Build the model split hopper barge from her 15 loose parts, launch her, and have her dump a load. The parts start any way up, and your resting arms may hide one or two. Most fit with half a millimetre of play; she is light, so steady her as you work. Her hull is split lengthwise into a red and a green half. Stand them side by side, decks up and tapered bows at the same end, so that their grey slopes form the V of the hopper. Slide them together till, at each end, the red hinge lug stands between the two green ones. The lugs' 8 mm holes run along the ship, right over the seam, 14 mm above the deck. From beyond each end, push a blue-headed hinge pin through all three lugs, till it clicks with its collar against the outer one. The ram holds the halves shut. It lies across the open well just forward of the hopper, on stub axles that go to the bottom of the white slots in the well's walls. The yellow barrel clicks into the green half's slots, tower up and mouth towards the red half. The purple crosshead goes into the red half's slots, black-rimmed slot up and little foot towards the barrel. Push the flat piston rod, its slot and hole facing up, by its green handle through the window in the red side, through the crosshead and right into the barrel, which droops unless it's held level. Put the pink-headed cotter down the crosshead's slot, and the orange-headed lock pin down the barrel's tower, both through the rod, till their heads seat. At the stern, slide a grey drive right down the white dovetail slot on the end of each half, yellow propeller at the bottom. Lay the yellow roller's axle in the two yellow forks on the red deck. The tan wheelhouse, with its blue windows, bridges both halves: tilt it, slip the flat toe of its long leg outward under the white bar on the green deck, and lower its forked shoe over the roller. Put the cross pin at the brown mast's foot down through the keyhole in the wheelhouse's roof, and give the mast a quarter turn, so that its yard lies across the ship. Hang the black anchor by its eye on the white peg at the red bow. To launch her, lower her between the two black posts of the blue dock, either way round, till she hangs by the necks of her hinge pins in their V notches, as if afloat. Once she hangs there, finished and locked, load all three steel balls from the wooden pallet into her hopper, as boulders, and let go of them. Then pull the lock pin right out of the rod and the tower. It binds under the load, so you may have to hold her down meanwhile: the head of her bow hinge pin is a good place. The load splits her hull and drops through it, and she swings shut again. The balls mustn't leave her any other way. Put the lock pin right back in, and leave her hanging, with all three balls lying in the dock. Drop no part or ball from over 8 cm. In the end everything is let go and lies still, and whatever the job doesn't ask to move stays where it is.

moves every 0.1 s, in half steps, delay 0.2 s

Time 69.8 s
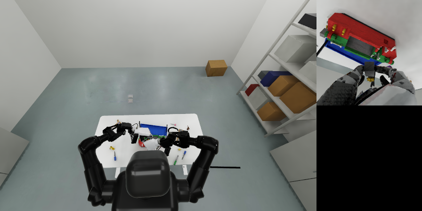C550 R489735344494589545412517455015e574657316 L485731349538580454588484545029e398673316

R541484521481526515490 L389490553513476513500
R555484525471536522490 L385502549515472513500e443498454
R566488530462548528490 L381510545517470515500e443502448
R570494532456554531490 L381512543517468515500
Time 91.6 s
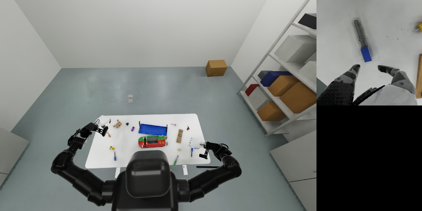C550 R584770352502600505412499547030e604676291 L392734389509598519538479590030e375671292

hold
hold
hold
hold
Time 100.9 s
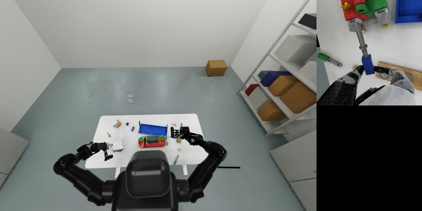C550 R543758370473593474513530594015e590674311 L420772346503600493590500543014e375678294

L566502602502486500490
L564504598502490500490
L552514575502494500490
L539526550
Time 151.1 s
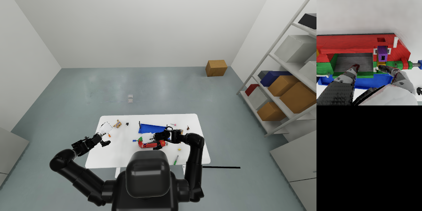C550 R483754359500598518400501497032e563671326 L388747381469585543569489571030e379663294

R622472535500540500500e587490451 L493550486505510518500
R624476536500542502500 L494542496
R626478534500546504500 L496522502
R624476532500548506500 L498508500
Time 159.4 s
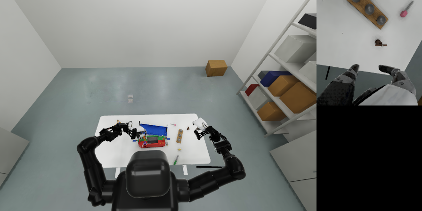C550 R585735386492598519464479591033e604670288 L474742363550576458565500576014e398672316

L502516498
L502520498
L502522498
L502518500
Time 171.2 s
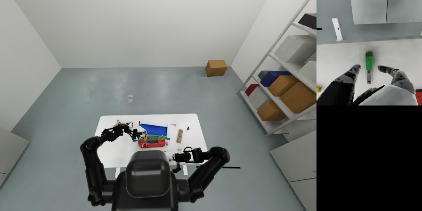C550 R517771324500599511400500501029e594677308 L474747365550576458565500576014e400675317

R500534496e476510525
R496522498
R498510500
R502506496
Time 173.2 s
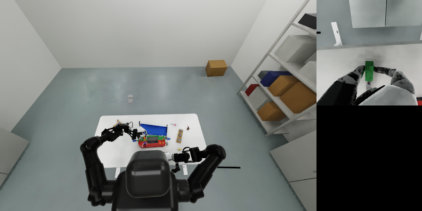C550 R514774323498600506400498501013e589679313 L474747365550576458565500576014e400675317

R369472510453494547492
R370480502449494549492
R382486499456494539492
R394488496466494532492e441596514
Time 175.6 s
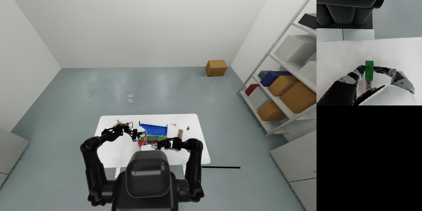C550 R473767327474591468404473502013e565692327 L474747365550576458565500576014e400675317

R508506504551494481492
R504506504543494489492
R501510510524496495492e492506502
R499510510508496498492e502514502
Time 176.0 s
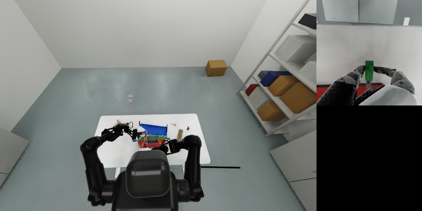C550 R475769329495600506400496492013e559680328 L474747365550576458565500576014e400675317

R503508510
R504504506
R502502508
R501502514
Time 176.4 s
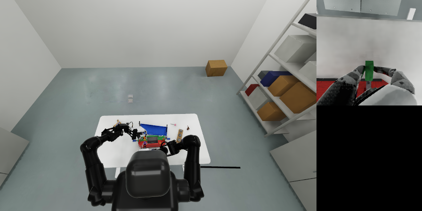C550 R475770331497598518401499489013e557681329 L474747365550576458565500576014e400675317

R499502516
R499500516
R499500516
R499500516
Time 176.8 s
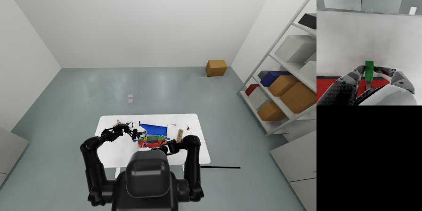C550 R475771334497598518401499489013e557681329 L474747365550576458565500576014e400675317

R499500516
R499500516
R499500510
R500500504
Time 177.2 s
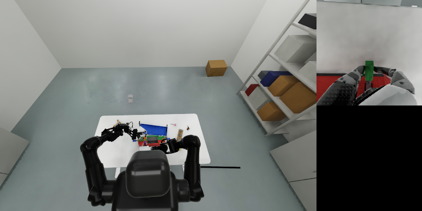C550 R475771337497598518401499489013e557681329 L474747365550576458565500576014e400675317

hold
hold
L500500502
L500500504
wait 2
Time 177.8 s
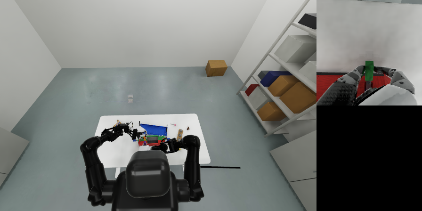C550 R475771338497598518401499489013e557681329 L474747365550576458565500576014e400675317

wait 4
R500500508
R499502514
R497500516
R497500516
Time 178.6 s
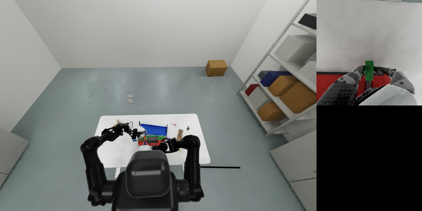C550 R475771339497598518401499489013e557681329 L474747365550576458564499576014e400675318

R499500516
R499500518
R499502516
R499502516
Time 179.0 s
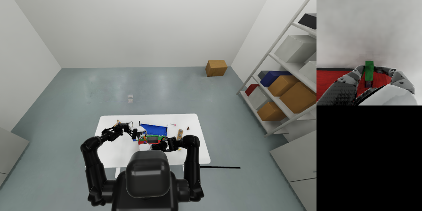C550 R475771342497598518401499489013e557681329 L474747365550576458564499576014e400675318

R499502510
R500500504
hold
hold
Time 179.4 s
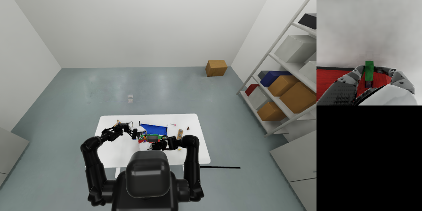C550 R475771345497598518401499489013e556682329 L474747365550576458564499576014e400675318

L500492500
L502484502
L501472510500488500490
L501462516502476500490
L500472530504470502490
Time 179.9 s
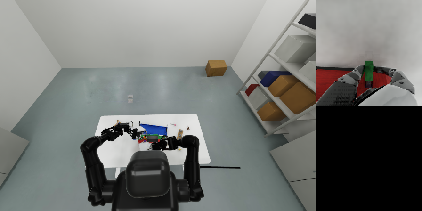C550 R475771345497598518401499489013e556682329 L474746365549576458565500576014e400675317

L499486542504468502490
L501496546502468500490
L501500544502468500490
L504516536502468500490
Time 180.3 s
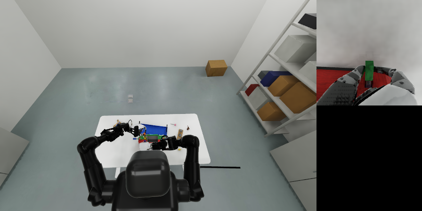C550 R475771345497598518401499489013e556682329 L474742373557577472545500589014e398672316

L504530528502468502490
L503546512500476502490
L504552502498484500490
L502560496498492500490
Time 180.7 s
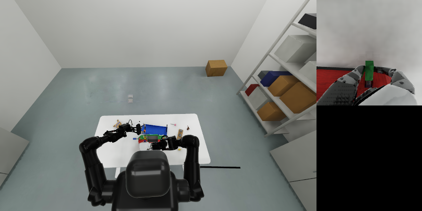C550 R475771345497598518401499489013e556682329 L474745381561578488523497597014e400674317

L500560496
L500546496
L500532496
L500514498
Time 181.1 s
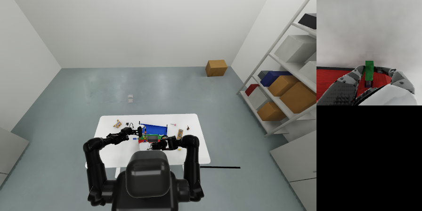C550 R474771344497598518401499489013e556682329 L474755381562578491518498598014e402679319

L498506500
hold
hold
hold
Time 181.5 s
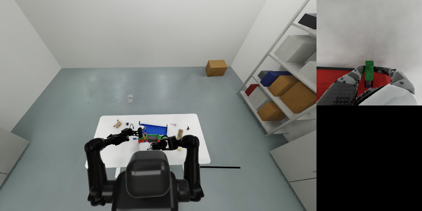C550 R474771344497598518401499489013e556682329 L474758381562578490518498598014e402681319

hold
L500502496
L500502492
L501500490
L497500490
L497500490
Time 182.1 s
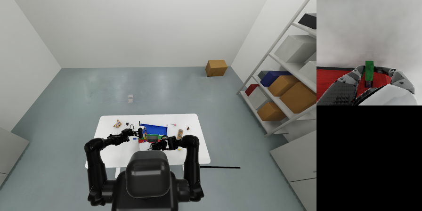C550 R474771344497598518401499489013e556682329 L475758380562578490518498598014e402681319

L499500490
R500500506 L499502488
R499500510 L501502486
R499500510 L501502488
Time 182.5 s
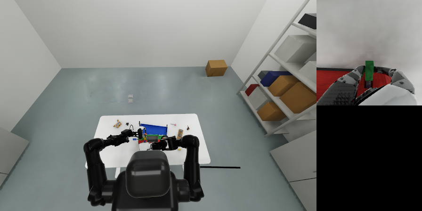C550 R474771344497598517401499488013e556682329 L474758379562578491517497598014e401681319

R501500510 L503502488
R501498510 L505502490
R503498510 L505502490
R503500510 L505502490
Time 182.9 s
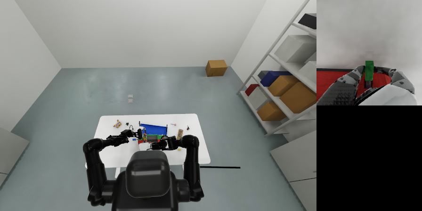C550 R474771343497599517401499488013e556682329 L474758379562578492517497599014e401681318

R503500510 L505502490
R503500510 L505504490
R503498510 L505504490
R504498508 L505502490
R504500508 L505502490
R503500510 L505502490
R503498510 L502502492
R503498510 L502502492
R501498510 L502504492
R499498510502504500492 L502504492
R499498510 L502502492
R499498510 L502502492
R499498510502504500492 L504504492
R497498510 L504504492
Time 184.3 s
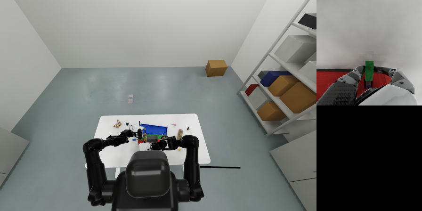C550 R474771343497599516401499489013e556682329 L474758379562578492517497599014e401681318

R499498510 L504502492
R499496510 L504502492
R499496510 L504504492
R499498510 L504504492
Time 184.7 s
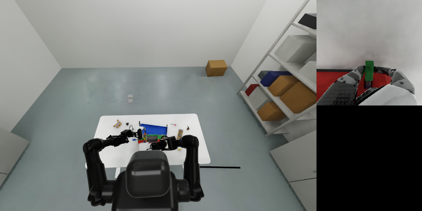C550 R474771343497599516401499490013e555682329 L474758379562578492517497599014e401681318

R501498510 L504504492
R502496508 L504504492
R502496508 L504502492
R501498510 L504504492
R501498510 L502504492
R501498510 L502502492
R502498508 L502502492
R502498508 L502504492
R502498508 L502504492
R502498506 L502502498
R502498502 L502500502
R502498498 L504500504
R502498494 L502498508
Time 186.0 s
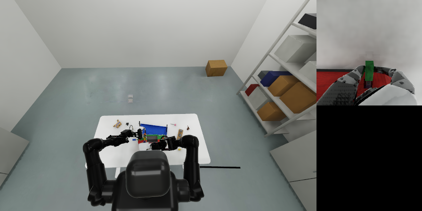C550 R473771343497599516401499490013e556682329 L474758379562578491517497598014e401681318

R500500492 L499480510
R501500490 L497462512
R500500492 L495440512502504498490
R500500494 L493430510502508500490
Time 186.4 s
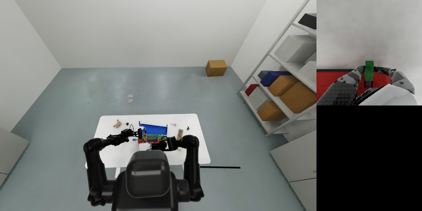C550 R474771343497598517400499491013e556682329 L474758379561578489519499598014e401680319

R500502494 L492428500504516500490
R500502494 L493432488506526498490
R500500496e506510500 L492456467504530498490
Re508512500 L493478457504530500490
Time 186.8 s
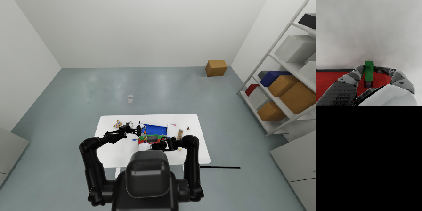C550 R474771343497598518400498491013e556682329 L474745376560578482530500596014e399673316

R502504496 L495492456502524500490
L496494462502516498490
L495498480502506500490
L494500496
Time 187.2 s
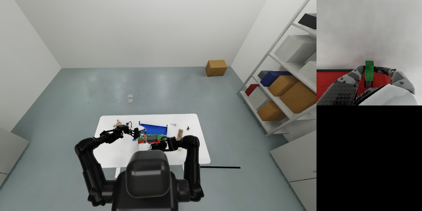C550 R474771343497598518400499491013e557683329 L474742367555578470549499587014e396670314

L496498506
L496496508
L496496508
L496496508
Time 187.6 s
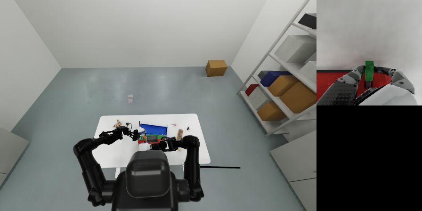C550 R474771342497598518400499491013e557683329 L474742364555578469551499586014e395670313

L498496506
L500498504
hold
hold
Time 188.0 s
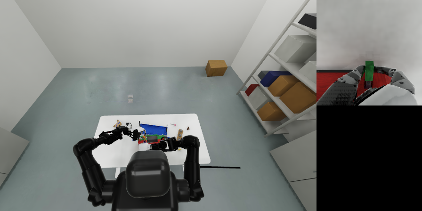C550 R474771342497598518400499491013e557683329 L474742364555578470550498587014e394670313

hold
L500504500498498496490
L498508500494496494490
L498518498494498496490
L500522500
L502524500
L502524500
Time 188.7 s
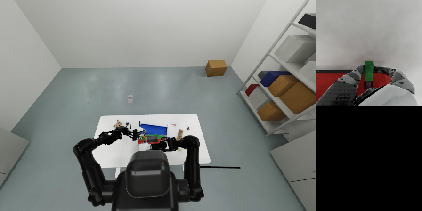C550 R474771342497598518400499491013e557683329 L473743365557576470548498588014e394671313

L500516504
L500508506
L502504508
L502504506
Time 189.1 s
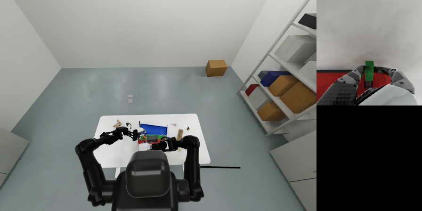C550 R474771342497598518400499491013e557683329 L473746366558576470548498588014e395673314

hold
hold
L502502496
L502502496
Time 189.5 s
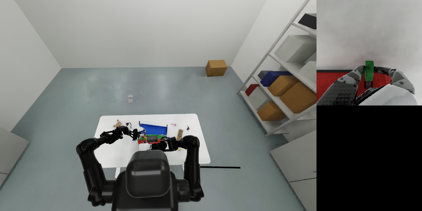C550 R474771342497598518400499491013e557683329 L473747368557576470548498588014e396674315

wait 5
R500500504
R500500508
R497498512
R497498510
R498500506
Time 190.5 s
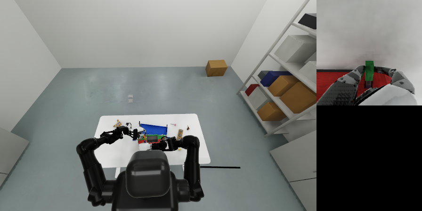C550 R474771343497598518400499491013e557683329 L473747368557576469548499587014e396674315

hold
hold
hold
hold
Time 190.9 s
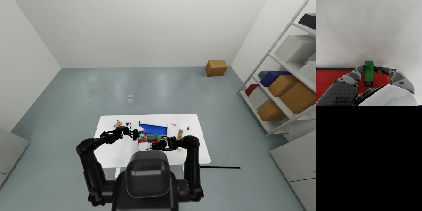C550 R474771344497598518400499491013e557683329 L473747368557576469548499587014e396674315

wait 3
R500500502
R500500506 L500500498
R500500508
R500500508
R500500506
hold
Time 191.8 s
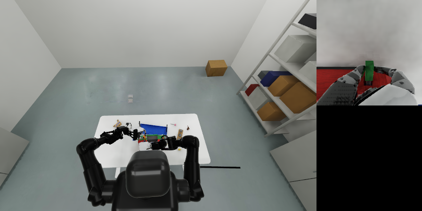C550 R474771345497598518400499491013e557683329 L473747367557576469549499587014e396674315

hold
hold
R500500506
R499500512
R499500510
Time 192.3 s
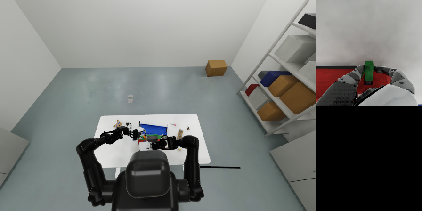C550 R474771346497598518400499491013e556684329 L473747367557576469549499587014e396674315

R500500504
hold
hold
R500498500500502500520 L500488502
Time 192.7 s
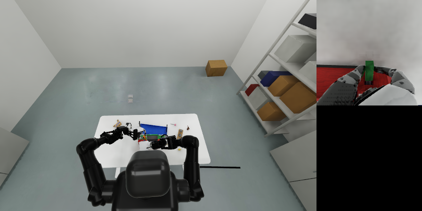C550 R474771347497598518400499491013e556684329 L473747367557576469549499587014e396674315

R500498500500502500520 L500478502500504500490
R500500492500504498514 L502472508500506500490
R501502484500506498500 L501472514500506500490
R499502480498506498500 L503480522
R499502480498506498500 L504490526
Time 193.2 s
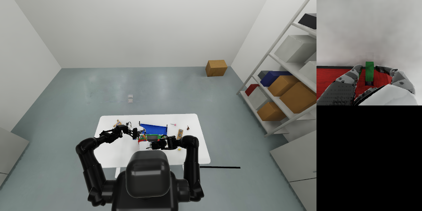C550 R474771346498598518400499493022e556684329 L473743368556576467551500586014e396673315

R499502488500504498480 L503496516
R498500492500502500480 L504500504
R500500498500500500493e506508500
R500500498500500500506
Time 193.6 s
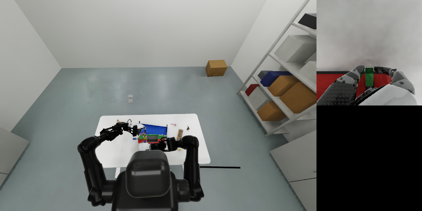C550 R474772344500599517400501496016e556684329 L473741372556576467551499586014e398672316

R504502500500502500505
hold
R502502500500500500505
R500502500500500500505
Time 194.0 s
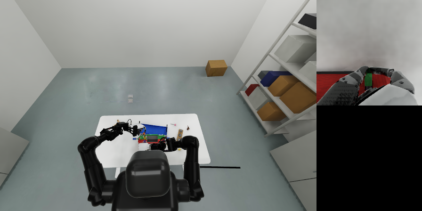C550 R473771343499598517400500497002e557685329 L473741372556576467552499586014e398672316

R500500504
R497500510
R497500514500500500505
R495498512500500500505
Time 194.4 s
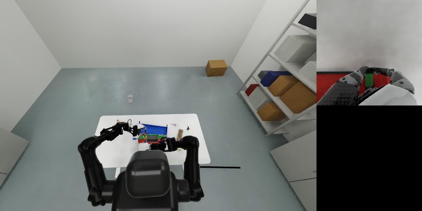C550 R473771344500599517400500497002e557685329 L473741372556576467552499586014e398672316

R495498512
R495498512
R496498508
R496498502
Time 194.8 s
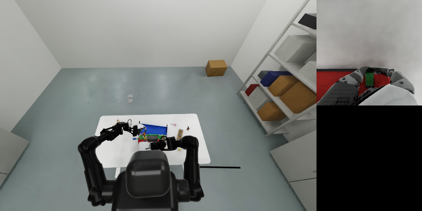C550 R473772346500599517400501497002e556685329 L473741372556576467552499586014e398672316

R496498500
R496498500
R496498500
R496498500
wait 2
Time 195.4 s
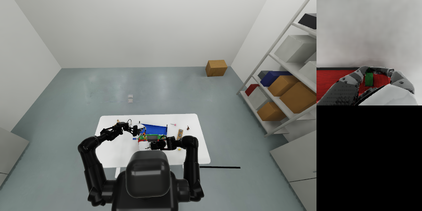C550 R473772347500598517400501497002e556685329 L473741372556576467552499586014e398672316

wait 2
R500498506
R499498512
R499500516
R499500516
R499500510
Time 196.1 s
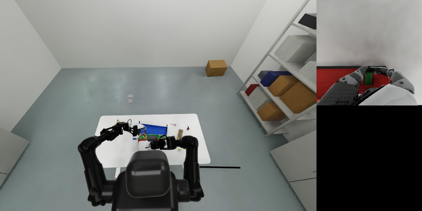C550 R473771348500599517400500497002e556685329 L473741372556576467552499586014e398672316

R500500504
hold
hold
L500500502500500498490
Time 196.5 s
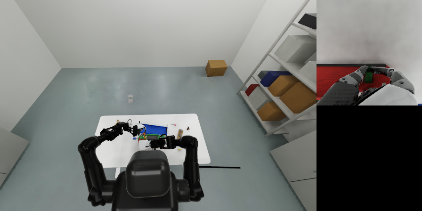C550 R473771350500599517400500497002e555685329 L473741372556576467552499586014e398673316

L502502502500500496490
L500510502
L500518500
L500522500
L500522500
